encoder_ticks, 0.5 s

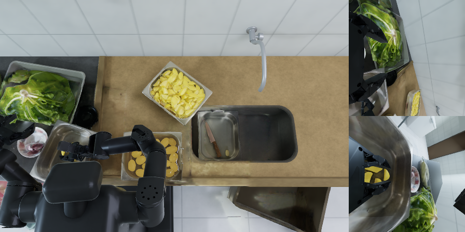R joints -57 -1 106 -86 -65 17 -13, 236 320 241, 7 80 -59, 98 -16 -10, 46. L joints 3 8 46 -130 -31 46 -91, 385 435 419, 76 -32 -57, -41 -91 -4, 103. Camera 89 -307 1548, 26 0 -96, 0 -100 0
1398,2039,3260,1074,1313,2240,1905,46,2080,2139,2574,569,1699,2566,1015,103

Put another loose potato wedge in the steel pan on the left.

1446,2041,3214,1089,1343,2264,1919,56,2080,2139,2574,569,1699,2566,1015,103
